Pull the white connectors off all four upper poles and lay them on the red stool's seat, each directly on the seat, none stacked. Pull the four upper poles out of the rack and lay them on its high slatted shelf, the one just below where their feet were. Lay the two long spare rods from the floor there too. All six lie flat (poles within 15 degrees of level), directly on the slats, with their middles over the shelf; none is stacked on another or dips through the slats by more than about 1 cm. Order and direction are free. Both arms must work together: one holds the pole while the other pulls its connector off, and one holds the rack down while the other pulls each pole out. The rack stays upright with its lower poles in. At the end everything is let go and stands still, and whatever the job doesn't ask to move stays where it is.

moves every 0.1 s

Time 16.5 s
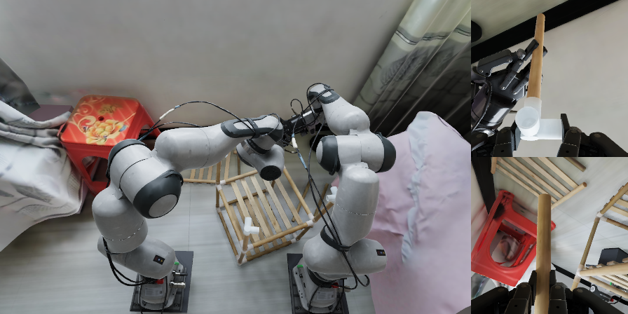C558 R546749436413545477541537417018e593657351 L548718427517542589406479528048e447635318

L499500500500500500460
L499500500500500500460
L499497499500500500460
L500494498
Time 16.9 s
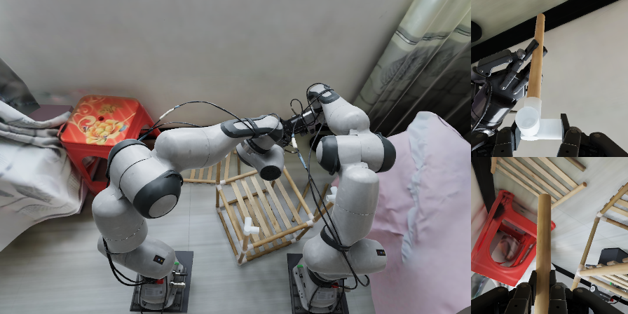C558 R546749436413544477542537417018e593657351 L548718427517542589406479528048e447635318

L501487495
R501501501 L502482493
R502503502 L503478491
R501504502 L503478491
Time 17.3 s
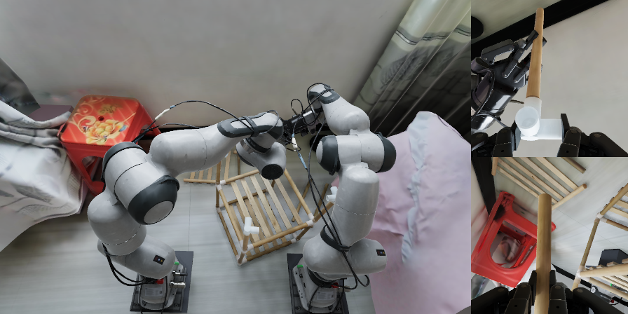C558 R546750436414545477541537417018e593657351 L548711424517542589406480528048e445633314

L501488494
R499497500 L501494497
R500498500 L502497498
L502498499
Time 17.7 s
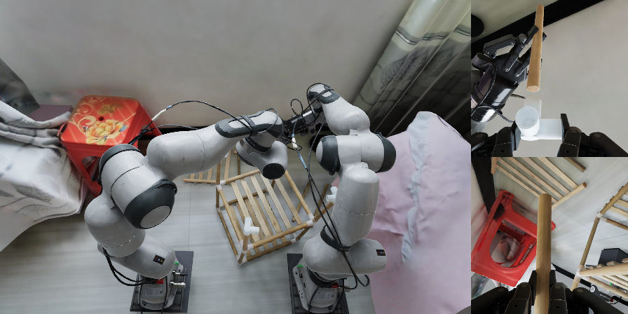C558 R546749436414545477542537417018e593657351 L549708423517542589406479528048e445633312

L501500499
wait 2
R499500497503497501490 L495500503499498500490
R497501495505495501490 L489499507499496500490
R495502490509491501490 L479497513499494499490
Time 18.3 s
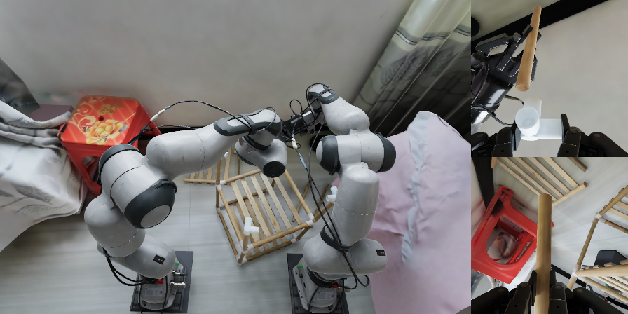C558 R545750434414545475546543422018e593657351 L545708425513543589405480524048e444632312

R494502487513488502490 L474497516499493498490
R494502484514488502490 L470497517498492499490
R494503484514488502490 L471498517498492499490
R494503484514488502490 L471497517498492499490
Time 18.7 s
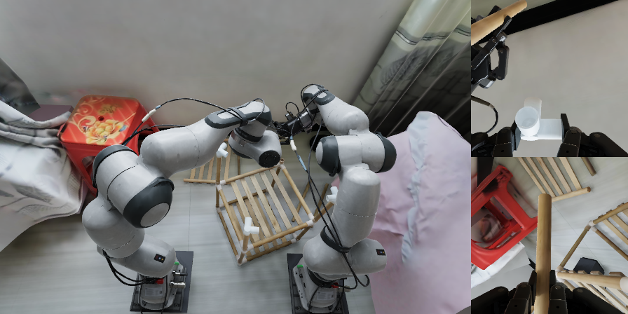C558 R542750428418548469557559442018e591655349 L533707433504545589402483513048e442632311

R493503485514487502490 L472497517498492499490
R494503485514487502490 L471497517498491499490
R495503485513487501490 L471496517499491498490
R494503485513487502490 L471497516499492498490
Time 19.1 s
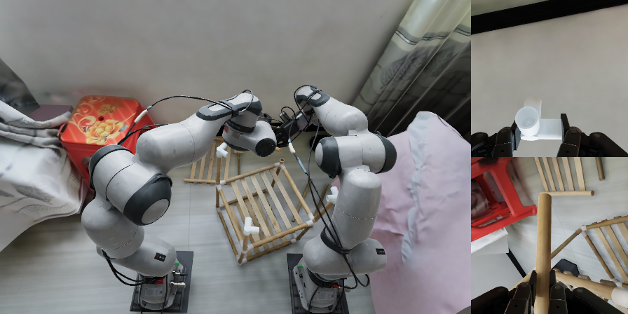C558 R540751422424553463564570468018e590652346 L520706441493548588401485500048e441632312

R494503485514487502490 L471497516498492499490
R494504485514488502490 L470497515498492499490
R494503484514487502490 L471497514498492499490
R494503485513487502490 L469498512498492499490
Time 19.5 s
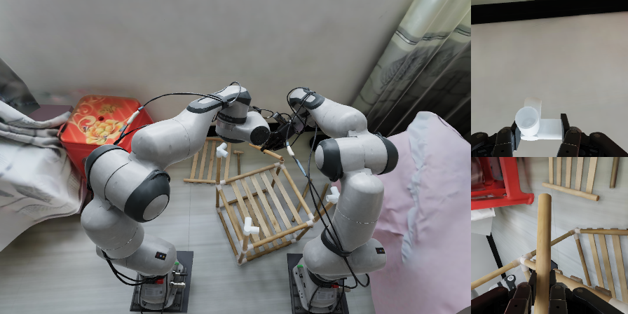C558 R537752416429558460565576497018e588648343 L507705448483550585402487488048e440632313

R495503486513487502490 L468498511498492499490
R495503486514487502490 L468498508499493498490
R494503485514487502490 L467499507499494498490
R494503485513487502490 L466499504499494499490
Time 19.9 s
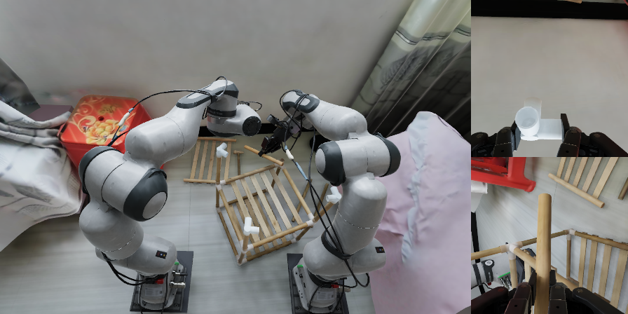C558 R534753410436564458560576525018e586645338 L493704452476553581403489478048e438631312

R495504485513486502490 L466499503499494499490
R495503486513486502490 L467500502499494499490
R494503486513487502490 L467500502498494498490
R494503486513487502490 L467500502498494498490
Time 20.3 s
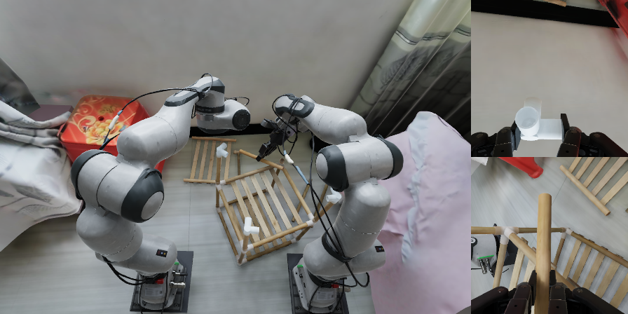C558 R531754405442570458549571551018e584641333 L478704454469555578405490469048e435630310

R495503486513487502490 L466500502499494499490
R495503486513486502490 L466500501499494499490
R495503486514486502490 L467500501499494498490
R495503486513486502490 L467499501499494498490
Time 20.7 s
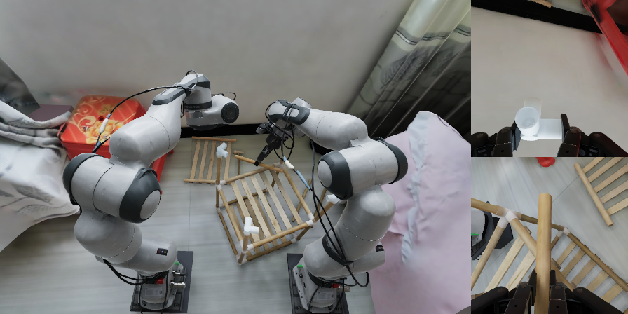C558 R528755399449576461534560573018e583638327 L464704455463557573409492460048e433630308

R495503485513487502490 L467500501499494498490
R495503486513487502490 L467501500499494499490
R495503486513486502490 L466499501499494499490
R495502486513486502490 L466500500499494498490
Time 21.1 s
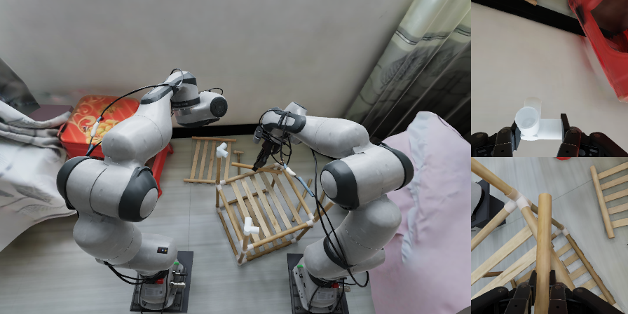C558 R526756393454582466515545588018e583634319 L449704456457559569413493451048e432629307

R495503488513486502490 L467499501499494498490
R495504487513486502490 L467500501499494498490
R494503487513486502490 L467500501499494498490
R495503487513486502490 L466499501499494499490
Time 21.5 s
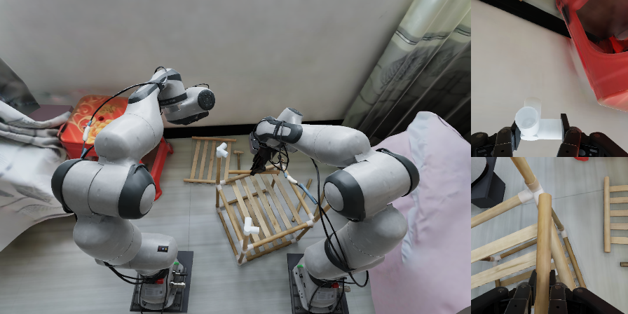C558 R523757388458586473493527596018e582632312 L434704457452561563418494443048e430629307

R496504487513487502490 L467499501499495499490
R495506488513487502490 L468499501499495498490
R494507488513486502490 L467499501499494498490
R496510490511489502490 L466499501499494498490
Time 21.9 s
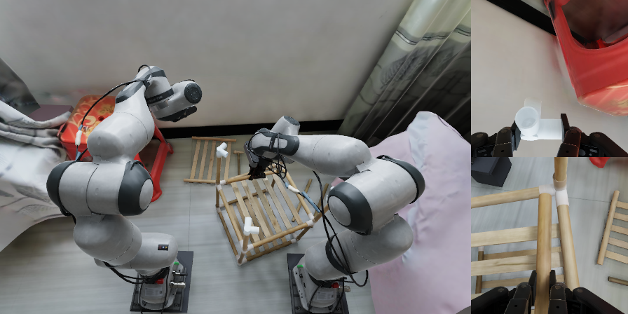C558 R521759383461590481473509596018e582630306 L419704457448563558423496436048e428629308

R498513493509492501490 L467500502499494498490
R499514497506494501490 L467500502499494498490
R498513498503497501490 L467500502499495499490
R498512500502498501490 L467501501499495499490
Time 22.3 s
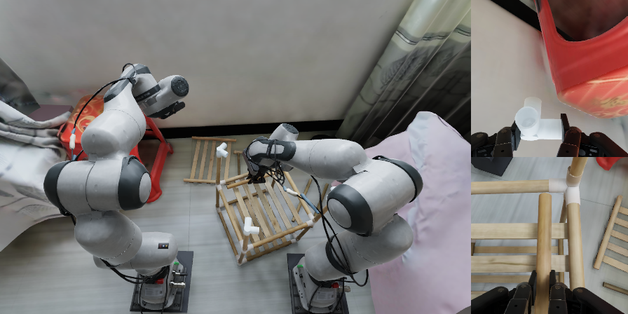C558 R520765382461591484466502594018e581630306 L405704458445565552429496430048e426630310

R500512500 L467500502499494498490
R499510500 L467500502499494498490
R499509500501499500490 L467500502500495498490
R499505500501499500514 L467501501500495498490
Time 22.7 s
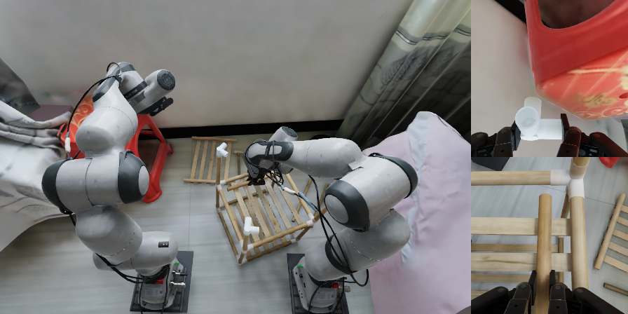C558 R520768382461591485464501593018e580631309 L390704458442567547436498424048e424630312

R499502500501500500513 L467500502500495498490
R499502500501500500513 L470501502499495499490
R500502500501500500505 L473502502499495499490
L476503501499495498490
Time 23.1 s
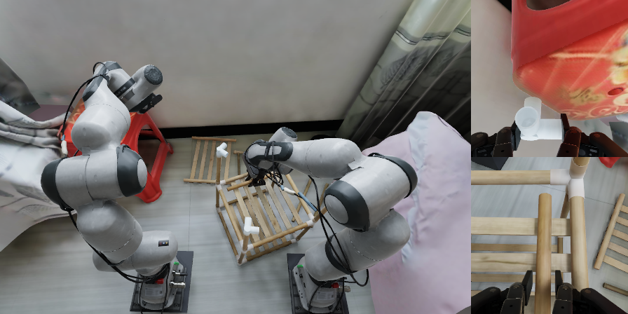C558 R520769382461591485465500593031e580631309 L377704459440569542442499419048e422631316

L477502501500496498490
L480505501500497499490
L483507501500497499490
L487510502500497499490
